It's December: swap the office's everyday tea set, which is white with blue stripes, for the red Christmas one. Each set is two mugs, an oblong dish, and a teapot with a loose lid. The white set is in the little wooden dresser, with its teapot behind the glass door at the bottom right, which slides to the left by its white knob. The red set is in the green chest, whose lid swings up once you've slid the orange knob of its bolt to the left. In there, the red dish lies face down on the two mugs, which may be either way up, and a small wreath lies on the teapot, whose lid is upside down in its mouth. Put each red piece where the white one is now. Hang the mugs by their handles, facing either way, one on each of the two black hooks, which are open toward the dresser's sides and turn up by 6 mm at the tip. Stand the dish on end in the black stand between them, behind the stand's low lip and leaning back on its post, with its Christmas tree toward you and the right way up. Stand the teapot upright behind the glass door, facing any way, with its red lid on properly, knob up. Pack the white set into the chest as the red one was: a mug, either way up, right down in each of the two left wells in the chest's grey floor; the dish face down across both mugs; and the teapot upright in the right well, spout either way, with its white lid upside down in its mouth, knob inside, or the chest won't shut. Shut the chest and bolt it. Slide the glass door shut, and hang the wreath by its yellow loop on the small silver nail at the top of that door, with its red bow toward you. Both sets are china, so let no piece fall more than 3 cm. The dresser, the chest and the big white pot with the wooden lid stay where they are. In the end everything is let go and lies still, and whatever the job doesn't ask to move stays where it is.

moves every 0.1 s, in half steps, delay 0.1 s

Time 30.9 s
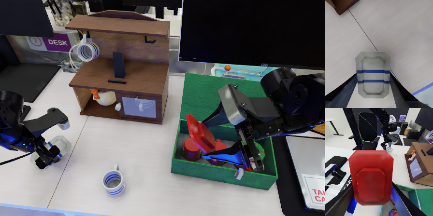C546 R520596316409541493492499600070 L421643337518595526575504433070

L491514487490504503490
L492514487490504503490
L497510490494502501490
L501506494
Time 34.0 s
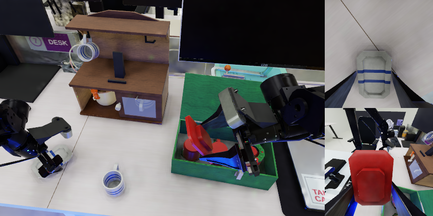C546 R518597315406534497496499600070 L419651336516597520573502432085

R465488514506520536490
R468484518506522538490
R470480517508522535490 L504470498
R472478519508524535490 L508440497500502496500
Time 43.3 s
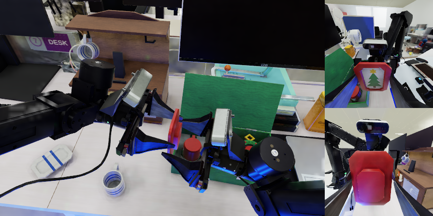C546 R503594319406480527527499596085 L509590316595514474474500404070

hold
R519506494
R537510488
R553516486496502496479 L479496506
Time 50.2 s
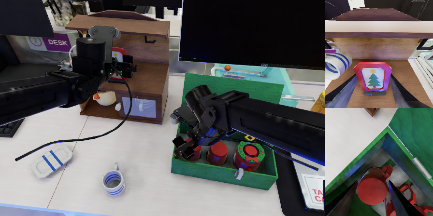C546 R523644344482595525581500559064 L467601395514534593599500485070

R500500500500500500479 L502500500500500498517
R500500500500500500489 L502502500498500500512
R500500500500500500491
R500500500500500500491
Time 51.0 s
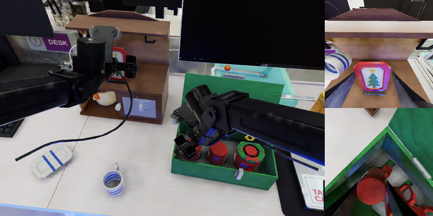C546 R523644344482595525581500559054 L468600395514535593599500485085

hold
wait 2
R500470500 L495492476
R500440500 L491482453
R500446500 L492482461
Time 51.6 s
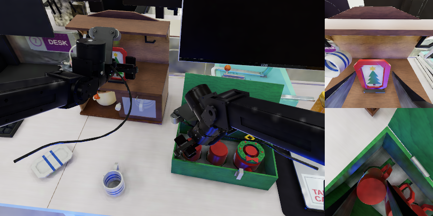C546 R523642344483595524581500559054 L467600392514535592599500485085

R500440498 L476486481508500497486
R502432496 L454498487512500499486
R500430498 L453492489516500498492
R489436489 L448484502524500497500
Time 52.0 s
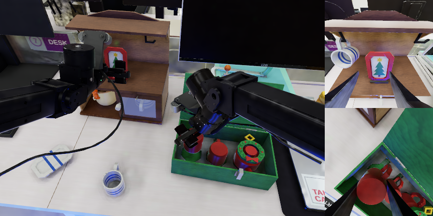C546 R523630344482595525581500559054 L462600388514532594599499485073

R477444478498498500490 L439488513528502497500
R469444473498496500490 L428492518528502497500
R456450469500494502490 L437492517526502499500
R447460462500492502490 L451494513524502499500
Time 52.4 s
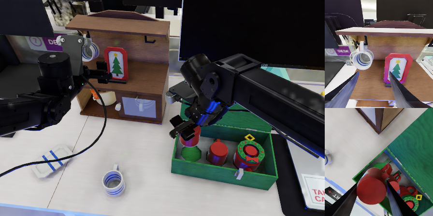C546 R519621341482595525580499561054 L449599390514518597599499486073

R439466456500490500490 L455494513522504500500
R461474472 L471494507514502500500
R464490470500496500490 L490494501508502501500
R457504460498496500490 L502496498
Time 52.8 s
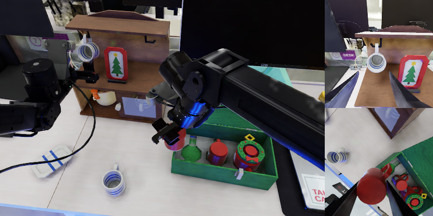C546 R509615335480595524576500565054 L441599393514508599599499486073

R442506450498494500490 L504500498
R448520449500494502490
R461538454
R467546457502498502490
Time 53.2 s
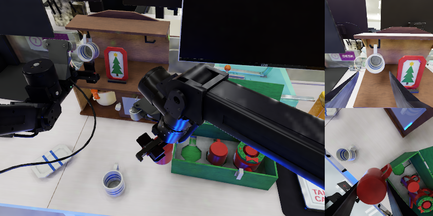C546 R500620325480596521573500569054 L442598393515507599599499485073

R475522479
R478522480
R479532474504500504490
R478538468
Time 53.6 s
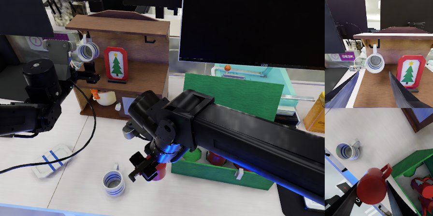C546 R496628319480596521572500569054 L442598392515507599599500485073

R477530474502498502490
R485510492
R489508493
R491514489
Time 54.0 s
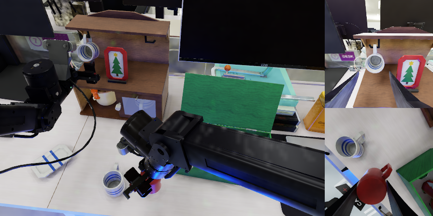C546 R494633315479596521571500570054 L442598392515507599599500485073

R488514485
R489510489
R491508495502500502490
R493508495
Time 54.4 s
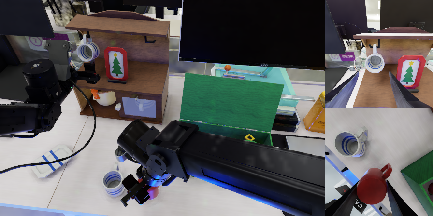C546 R492637312479596521571500571054 L442598392515507599599500485073

R491508493
R491510491
R493506495
R496504498
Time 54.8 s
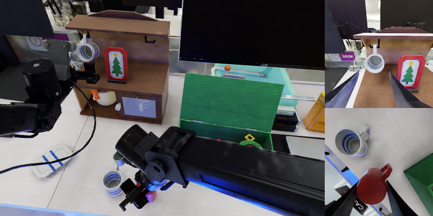C546 R491638311479595521571500571054 L442598392515507599599500485073

hold
hold
hold
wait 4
R500512500 L502498520
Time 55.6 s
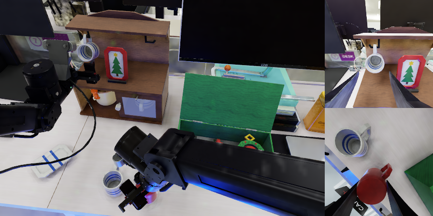C546 R491639310479595522571500570054 L442598392515507599599500485073

R500522500 L504496534
R500526500500500502490 L506496538
R498516500 L504498522
R496508502 L504500518
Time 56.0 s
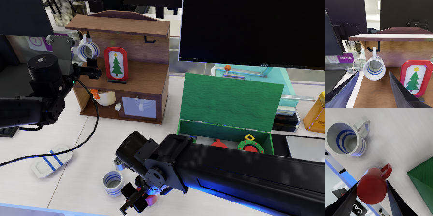C546 R491643310479595522571500570054 L443598398515506599599500484073

R498506502 L502498520
R500506500 L502498520
R500506500 L502500516
R500506500 L502500516
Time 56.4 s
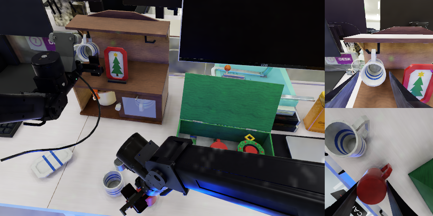C546 R491644311478595522571500570054 L443598401516506599599500484073

R500506500 L502498516
R500506500 L502498516
L501498510
L501500506
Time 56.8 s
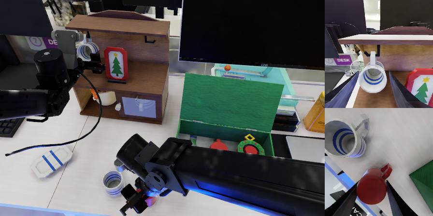C546 R491645311478595522571500570054 L444598404516506599599500484073

hold
hold
hold
R500500498498500500517 L498498500500500500471
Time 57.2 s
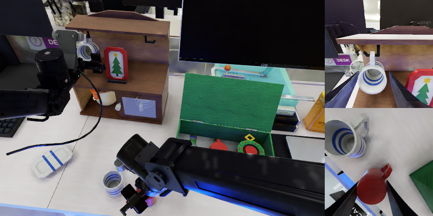C546 R491645311478595522571500570054 L444598404516507599599500484073

R500500498500500500517 L498498500500500500471
R500500500500500500512 L498500500500500500484
L498500500500500500491
L498500500500500500491
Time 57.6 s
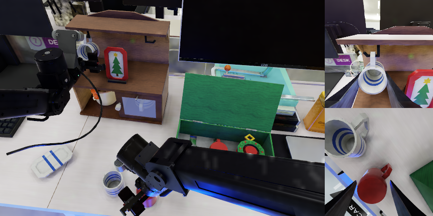C546 R491645311478595522571500570069 L444598404516507599599500484054

L500500500500500500491
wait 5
L500488500
L500476500
L500480500
L500484498
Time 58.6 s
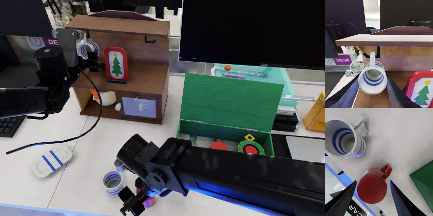C546 R491645311478595522571500570070 L444597405516508598599500484054

L500488498
L500486498
L488486499
L478488502
L474490503
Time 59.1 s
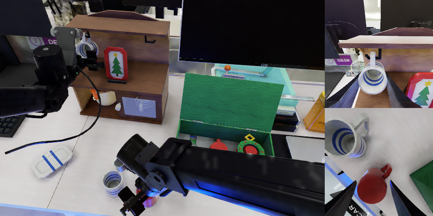C546 R491645311478595522571500570070 L443597405516508598599500484054

L486490502
L482492502
L482494502
L484492504
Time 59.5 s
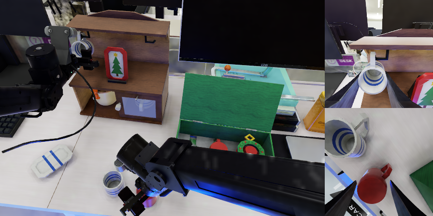C546 R491645311478595522571500570070 L439596405516508598599500484054

L486492504
L488494503
L492498501
hold
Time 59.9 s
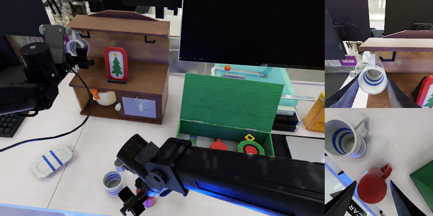C546 R491645311478595522571500570070 L436595405515507599599500485054

hold
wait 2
R507474493 L498504478
R513450487 L491510453
R485438496498500500500 L489506437
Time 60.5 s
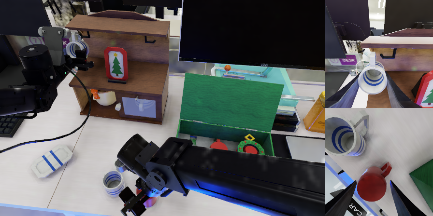C546 R492643310479595521571500570070 L436597403516509598599499484054

R452442505 L493496432
R462472502 L499494454
R464494502495500494500 L502494462
R457500509495500494500 L504494463
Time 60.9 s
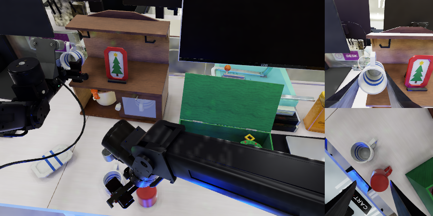C546 R485634311478595521571501570070 L434598392516508598599499484054

R451500509 L506494463
R462500506498500496500 L507494469
R478500504 L504496481
R484500502 L499494492
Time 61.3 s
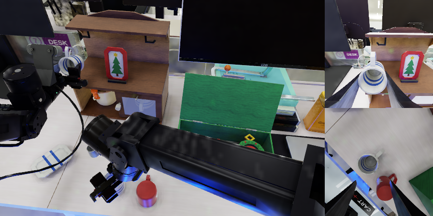C546 R477634313480596520571500570070 L435598386517508598599499483054

R482498502 L498496498
R480498504498500498500 L498496498
R482500502 L500496498
R486500502 L500496498
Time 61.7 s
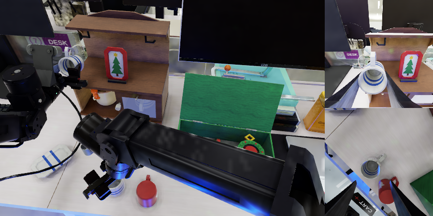C546 R473634315481596519571500570070 L436598386516507598599499484054

R486500500
R484498500
R486500500
R492500497
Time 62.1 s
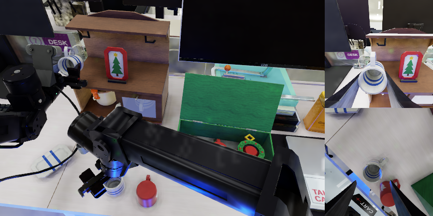C546 R471634316482596519571500570070 L435598386516507599599500484054

R498498496
hold
hold
R498498498
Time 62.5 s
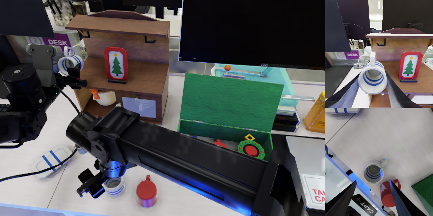C546 R470634315482597518571500570070 L435598386516507599599500484054

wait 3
R496516502
R492530505
R493538507
R496528504
R496520504
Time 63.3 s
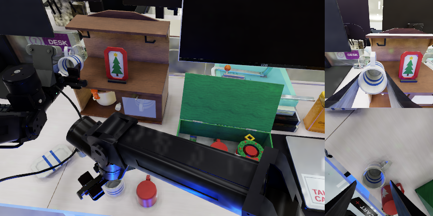C546 R469639316482597518571500570070 L435598386516507599599500484054

R496520504
R498524504
R498522504
R497520506
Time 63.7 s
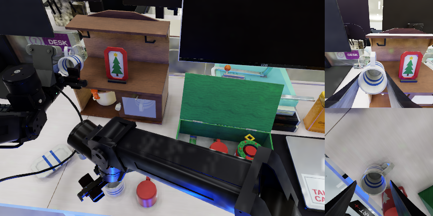C546 R469642316481596519571500570070 L435598386516507599599500484054

R499520506
R498518504
R500512504
R500508502
